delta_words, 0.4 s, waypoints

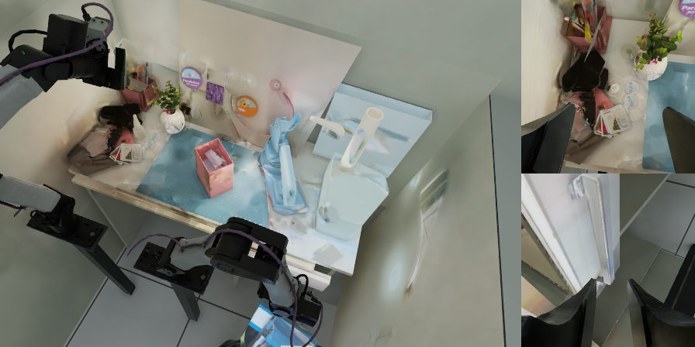R 115 1030 291, 9 83 56, -34 55 -76, 30. L -346 650 709, 20 58 79, 97 0 -25, 87. Camera 958, 8 84 54, 100 -9 0

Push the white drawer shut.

R right 7 up 56 near 39 tipnear 1 ccw 1 tipright 5 open 50 L right 0 tipaway 0 open 1
